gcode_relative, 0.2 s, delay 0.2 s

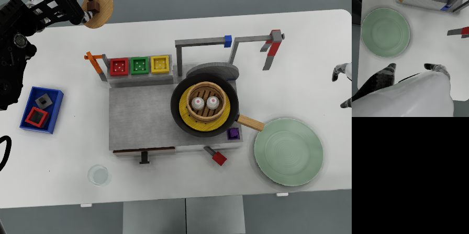R 393 -345 215, 6 19 -98, 98 16 9, 50, tips -1 116 195, 2 182 210, -15 120 159, -37 126 154, -58 132 150. L 637 186 227, 21 -64 -74, 98 17 13, 21, tips 6 107 200, 7 164 213, 18 115 159, 40 119 155, 62 123 151. Camera 150 -4 866, 30 1 -95, -5 -100 -3

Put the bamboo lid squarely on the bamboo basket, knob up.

T1 G91 G1 X0.0 Y0.0 Z0.0 A0.0 B0.0 C0.0 S55.5
T2 G91 G1 X-19.4 Y-46.0 Z14.4 A-0.2 B0.2 C-4.7 S0.0
